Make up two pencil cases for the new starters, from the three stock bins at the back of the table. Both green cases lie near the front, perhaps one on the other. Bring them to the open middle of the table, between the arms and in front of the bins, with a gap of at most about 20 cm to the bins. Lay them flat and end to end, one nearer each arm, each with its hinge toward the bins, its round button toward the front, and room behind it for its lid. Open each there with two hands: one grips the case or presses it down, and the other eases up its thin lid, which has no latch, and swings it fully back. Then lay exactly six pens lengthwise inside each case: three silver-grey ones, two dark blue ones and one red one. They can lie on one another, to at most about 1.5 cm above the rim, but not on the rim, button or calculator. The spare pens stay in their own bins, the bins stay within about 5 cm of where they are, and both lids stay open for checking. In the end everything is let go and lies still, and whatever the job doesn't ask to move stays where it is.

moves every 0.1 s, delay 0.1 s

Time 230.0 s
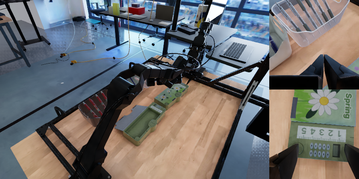C539 R576640444469587461422501563056 L534620427488561579599500516000

R499481499 L501491500
R500485500 L501493500
R500487499 L501494499
R500490499 L501495499
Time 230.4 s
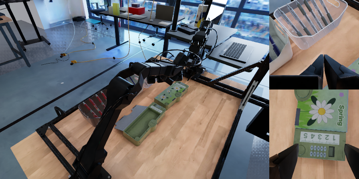C539 R576634444469587461422501563056 L534618427488561578599500516000

R499492499 L500496499
R499493499 L501496500
R500494500 L501497500
R500493499 L501497500
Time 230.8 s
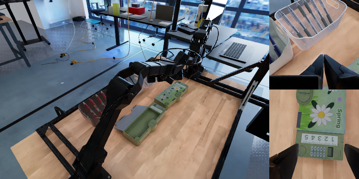C539 R576631444469586460422501563056 L534616427488561578599500515000

R500493499 L500498500
R499494499 L501497499
R500496499 L501498499
R500498500
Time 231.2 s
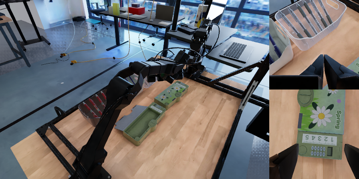C539 R576629444469586460422501562056 L535615427488561578599500515000

hold
hold
hold
hold
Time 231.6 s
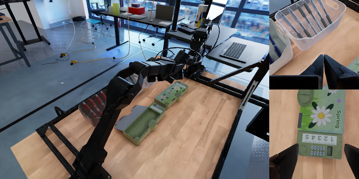C539 R576629444469587461422501562056 L535615427488561578599500515000

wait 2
R493494506505496502500 L491498500497505507514
R486488512510491503500 L483495499494509513506
R481484518513488504496 L478496498492511516505
R480484519513488503500 L477499497492511516500
R480487520513488502493 L477504497492512516500
